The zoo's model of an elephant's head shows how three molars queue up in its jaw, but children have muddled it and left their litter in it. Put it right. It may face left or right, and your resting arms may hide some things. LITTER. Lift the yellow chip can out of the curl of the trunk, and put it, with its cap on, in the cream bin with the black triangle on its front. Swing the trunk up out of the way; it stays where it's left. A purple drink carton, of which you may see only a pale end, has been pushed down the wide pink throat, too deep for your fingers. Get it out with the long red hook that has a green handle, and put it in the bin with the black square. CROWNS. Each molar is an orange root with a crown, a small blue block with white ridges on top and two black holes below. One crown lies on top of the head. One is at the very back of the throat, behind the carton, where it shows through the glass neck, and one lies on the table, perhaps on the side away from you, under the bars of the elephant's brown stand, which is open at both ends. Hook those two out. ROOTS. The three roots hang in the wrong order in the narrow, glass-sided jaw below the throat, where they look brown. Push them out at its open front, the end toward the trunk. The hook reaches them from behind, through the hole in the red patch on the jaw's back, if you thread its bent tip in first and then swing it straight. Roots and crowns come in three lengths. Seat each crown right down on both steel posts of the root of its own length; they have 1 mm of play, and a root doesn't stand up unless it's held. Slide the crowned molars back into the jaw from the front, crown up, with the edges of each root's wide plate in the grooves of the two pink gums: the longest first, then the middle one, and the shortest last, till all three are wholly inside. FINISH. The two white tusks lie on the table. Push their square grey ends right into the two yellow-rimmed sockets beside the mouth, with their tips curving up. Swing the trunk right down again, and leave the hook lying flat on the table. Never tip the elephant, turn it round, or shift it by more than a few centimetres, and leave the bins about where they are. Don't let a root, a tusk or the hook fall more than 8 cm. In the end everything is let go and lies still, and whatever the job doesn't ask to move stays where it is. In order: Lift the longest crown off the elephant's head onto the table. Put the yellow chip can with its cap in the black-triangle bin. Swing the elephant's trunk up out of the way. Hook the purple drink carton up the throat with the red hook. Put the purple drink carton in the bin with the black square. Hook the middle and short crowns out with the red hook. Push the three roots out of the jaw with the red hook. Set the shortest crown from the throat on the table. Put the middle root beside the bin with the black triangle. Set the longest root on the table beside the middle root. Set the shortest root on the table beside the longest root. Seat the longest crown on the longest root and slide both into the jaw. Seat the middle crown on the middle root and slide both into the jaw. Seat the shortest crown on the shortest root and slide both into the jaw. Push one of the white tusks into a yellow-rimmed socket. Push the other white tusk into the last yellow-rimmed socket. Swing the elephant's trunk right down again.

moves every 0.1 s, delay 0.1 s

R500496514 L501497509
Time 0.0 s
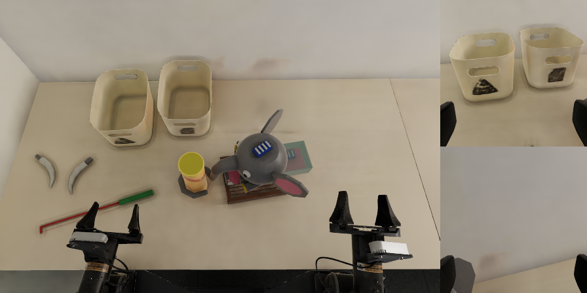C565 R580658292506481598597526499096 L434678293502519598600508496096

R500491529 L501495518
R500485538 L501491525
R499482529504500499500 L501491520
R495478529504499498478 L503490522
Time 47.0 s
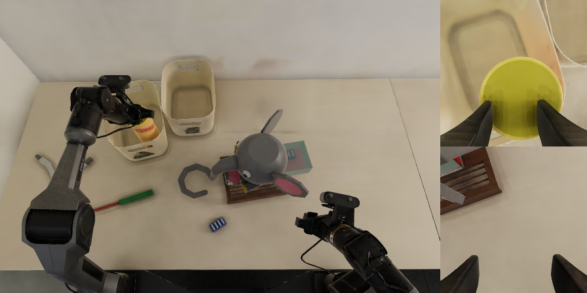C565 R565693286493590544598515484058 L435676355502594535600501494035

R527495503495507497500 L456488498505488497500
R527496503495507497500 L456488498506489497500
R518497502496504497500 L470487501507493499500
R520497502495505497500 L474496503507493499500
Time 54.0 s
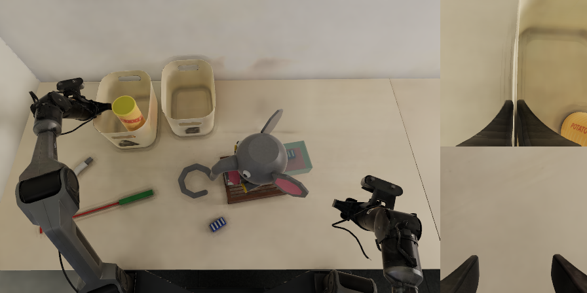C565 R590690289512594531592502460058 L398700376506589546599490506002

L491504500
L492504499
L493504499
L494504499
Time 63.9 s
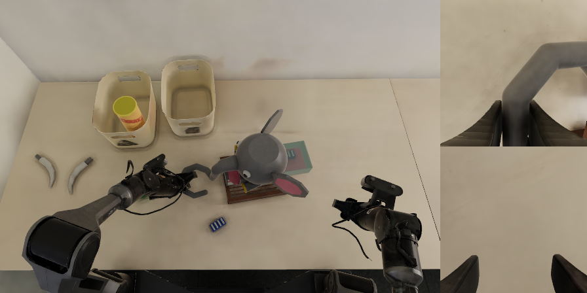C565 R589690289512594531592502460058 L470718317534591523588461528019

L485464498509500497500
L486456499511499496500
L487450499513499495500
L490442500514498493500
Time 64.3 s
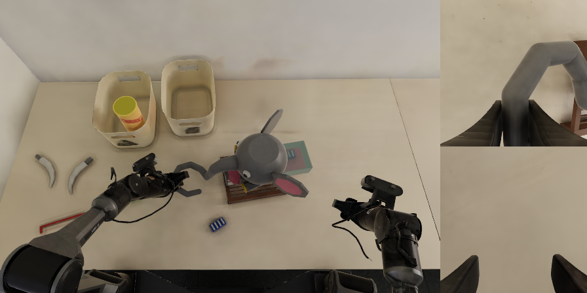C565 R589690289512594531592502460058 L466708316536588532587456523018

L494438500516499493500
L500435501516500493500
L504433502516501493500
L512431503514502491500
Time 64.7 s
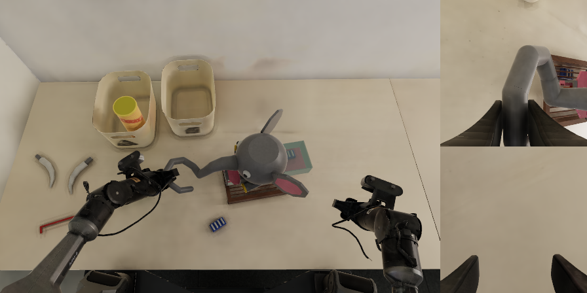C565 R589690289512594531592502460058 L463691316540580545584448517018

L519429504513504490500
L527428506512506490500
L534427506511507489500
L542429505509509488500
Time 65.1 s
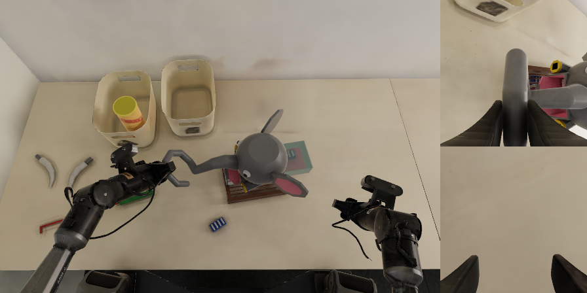C565 R589690289512594531592502460058 L466675318546572552581442509018

L548435502506510488500
L552443501502512488500
L554452501499512489500
L552463501497512492500
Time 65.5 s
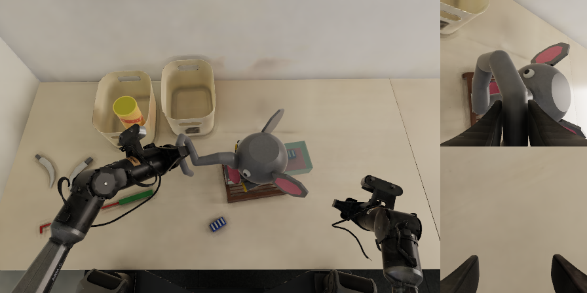C565 R589690289512594531592502460058 L481654321559563551574433496018

L551470501496511493500
L543477500496510495500
L542483500495509496500
L542487500495509497500
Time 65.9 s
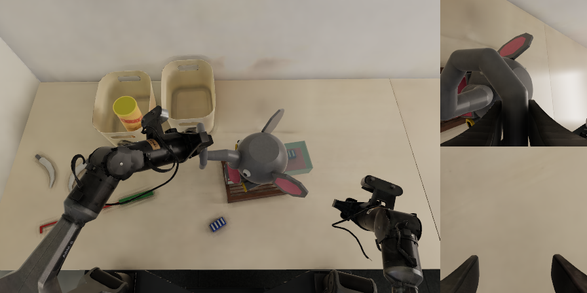C565 R589690289512594531592502460058 L494646323566561544570429492018

L540489500495509497500
L529493499496506498500
L525496499497505498500
L524497498497505498500
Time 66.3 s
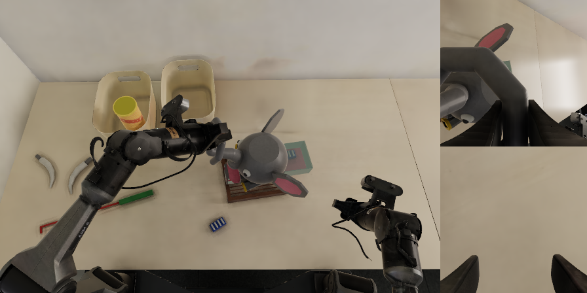C565 R589690289512594531592502460058 L505643324571561536568427490018

L523498499497505499500
L521499498497505499500
L519499498497504499500
L516500498498504499500
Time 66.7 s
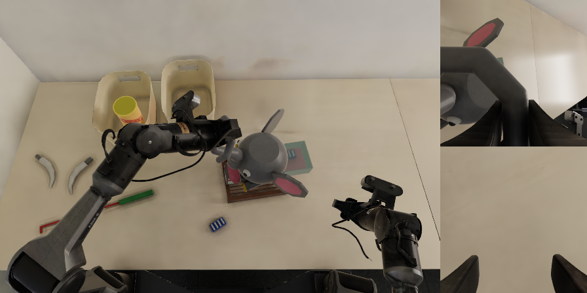C565 R589690289512594531592502460058 L509643325572561533567426490018

L515500498498504499500
L515499497498503499500
L515500498498503500500
L513500497498503500500
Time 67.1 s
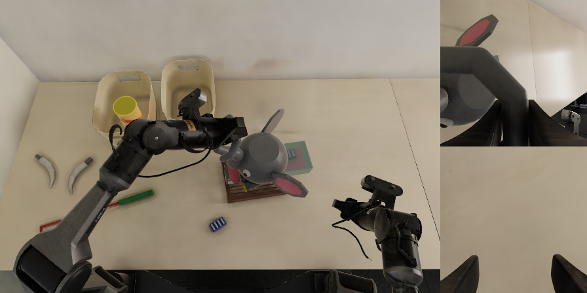C565 R589690289512594531592502460058 L513643325573561531566426490018

L510500497498503500500
L507500497
L506500496
L505500496
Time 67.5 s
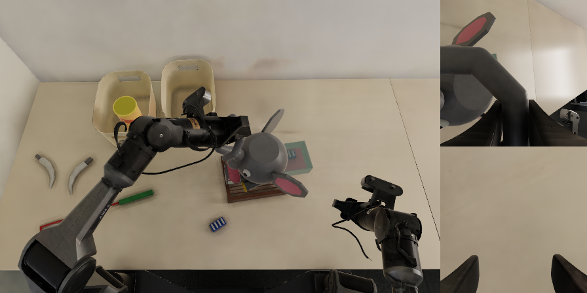C565 R589690289512594531592502460058 L514643325573562529566426490018

L505500496
L504500497
L504500497
L503500497
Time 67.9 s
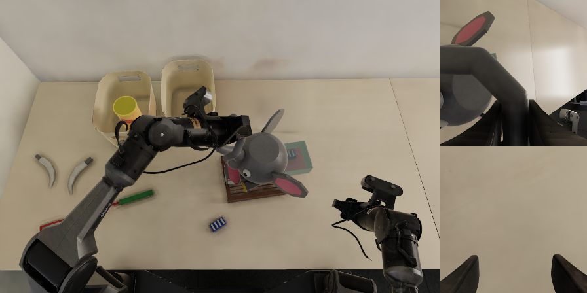C565 R589690289512594531592502460058 L515643325573562529566426490018

L502500497
L501500497
L501500497
L501500497
L501500497
L501500497
L501500498500500500524
L501500498500500500524
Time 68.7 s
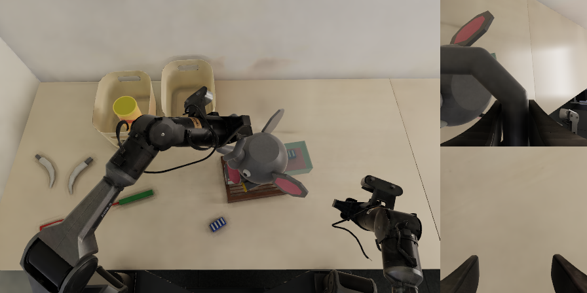C565 R589690289512594531592502460058 L515643325574562528566426489023

L499500499500500500513
L495500503
L495500504
L495500504
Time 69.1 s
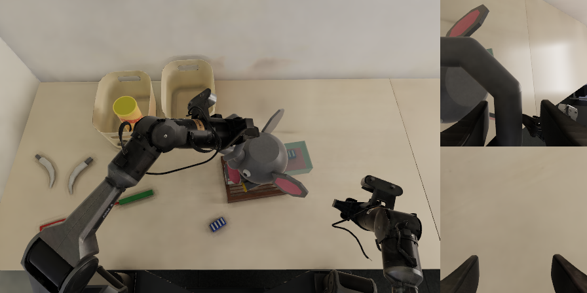C565 R589690289512594531592502460058 L517643324574561527566426488041

L480489498502495498500
L465478493505492497500
L457484493501487498511
L456494496497483499511
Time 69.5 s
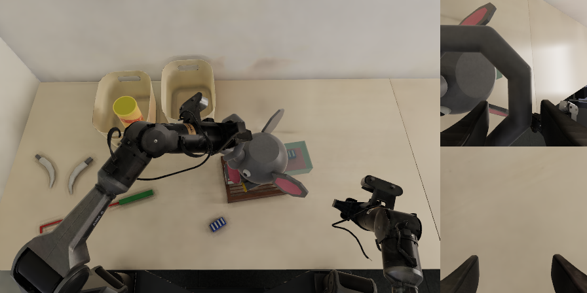C565 R589690289512594531592502460058 L511641321574561529566425491044

L458511500492480501505
L460522503490479502500
L471516505494484502500
L471516507495484502500
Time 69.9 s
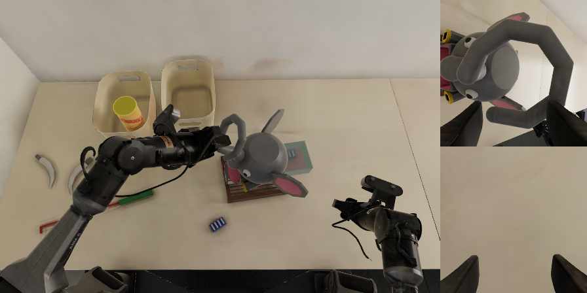C565 R589690289512594531592502460058 L499646318567566534567427512052

L469517507494482502500
L473513507496485501500
L473516507495484501500
L470520507494483502500
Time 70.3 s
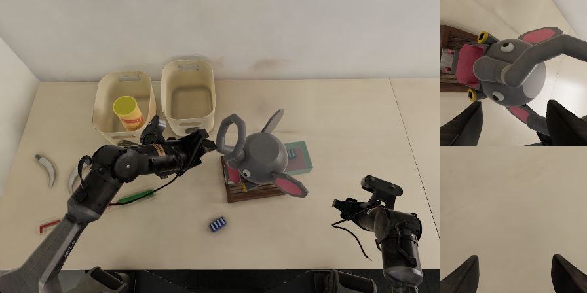C565 R589690289512594531592502460058 L491653318559572536566431529052

L475515507496485502500
L474517507495485502500
L471520508494483503500
L475516508496486502500
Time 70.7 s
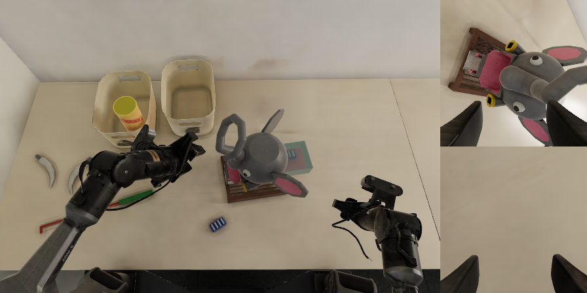C565 R589690289512594531592502460058 L482663317551578537561438548052

L474518508495485502500
L472521508494483503500
L477516507496486502500
L475519507495485503500
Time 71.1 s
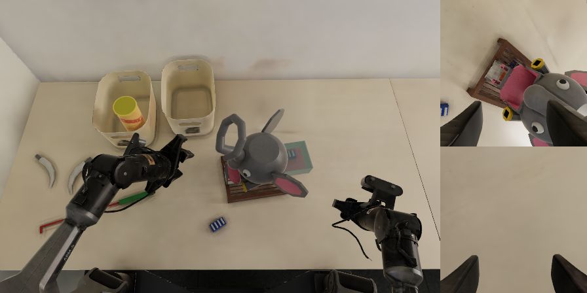C565 R589690289512594531592502460058 L475670317544583535555444562052

L472523508493484503500
L477518508495486503500
L475522508494485504500
L472527507492484504500
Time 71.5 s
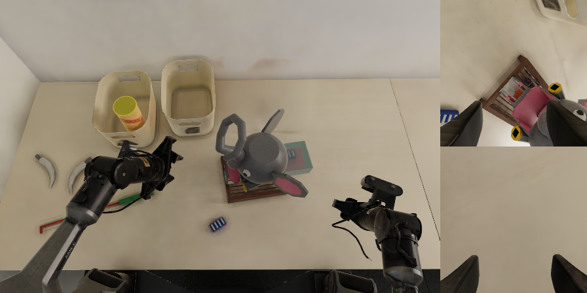C565 R589690289512594531592502460058 L468677317536587533546452575052

L477522507494487504500
L475524507493486504500
L472527507492484504500
L476522506494486504500
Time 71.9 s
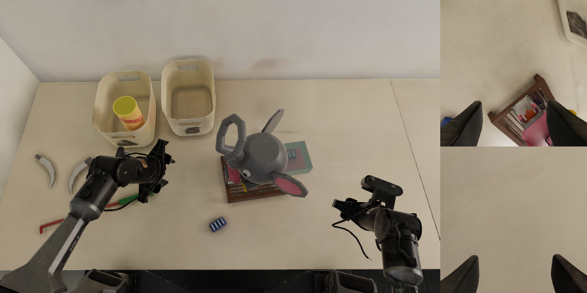C565 R589690289512594531592502460058 L462685317529591528536462585052

L474524505493485504500
L471527505492484505500
L476522505494487504500
L475524503493486504500
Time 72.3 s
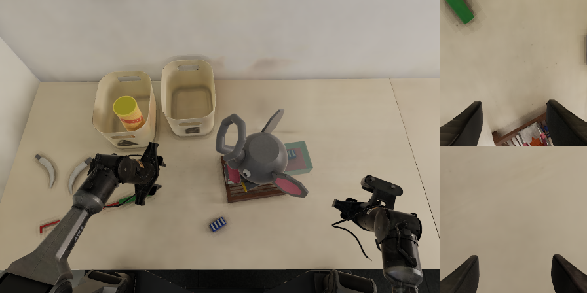C565 R589690289512594531592502460058 L454693316522595522522474594052

L471526502492484505500
L475521502494487505500
L473523500494486505500
L470526499493484505500
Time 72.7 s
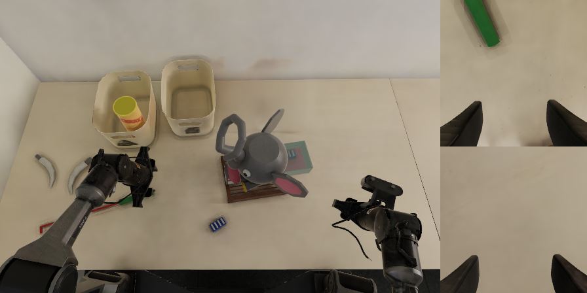C565 R589690289512594531592502460058 L447701315515598515508484598052

L475522500495486504500
L475521499494487505500
L475520498495487505500
L475521497494487505500
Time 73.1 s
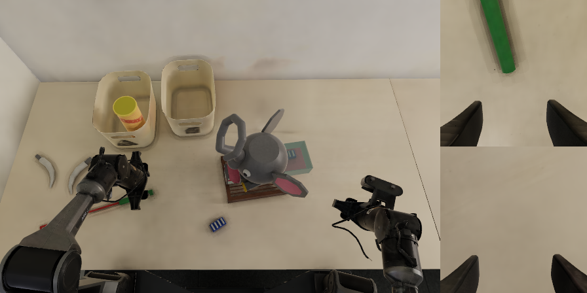C565 R589690289512594531592502460058 L440708313510599508494493600052

L481515499497491504500
L484512499498493503500
L485511499498493503500
L485511499498493503500
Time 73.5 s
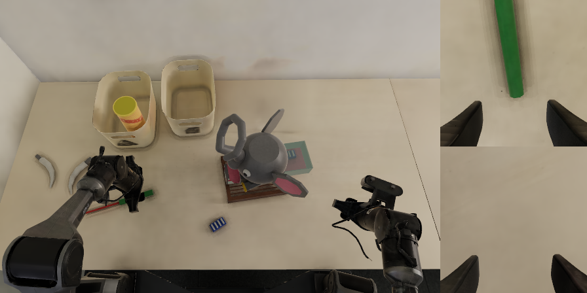C565 R589690289512594531592502460058 L436713311507600503483499599052

L486510499498494503500
L487509500499495503500
L487508500499496503500
L488508500499496503500
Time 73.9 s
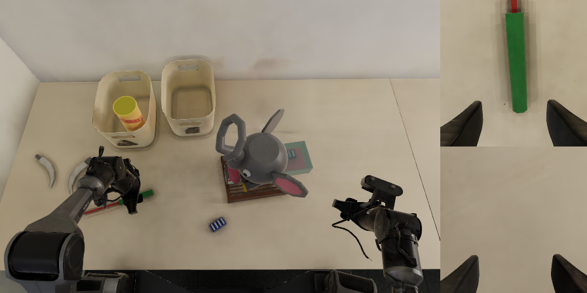C565 R589690289512594531592502460058 L433715309505600499477502597052

L488508499499496503500
L489507500499496503500
L491505501500497502500
L493504502
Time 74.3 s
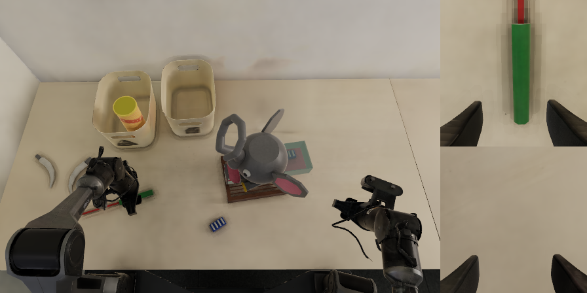C565 R589690289512594531592502460058 L431717309504600498473504596052

L494503503
L494502503
L494502503
L494502503
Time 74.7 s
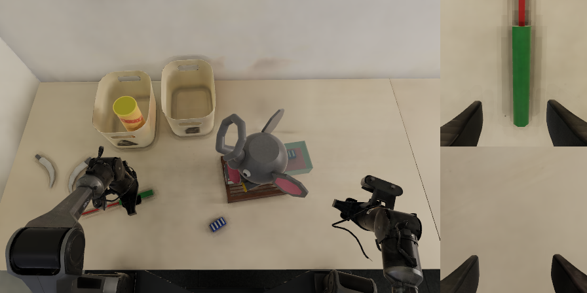C565 R589690289512594531592502460058 L431717309504600497473504596052

L495502502
L497501501
hold
hold
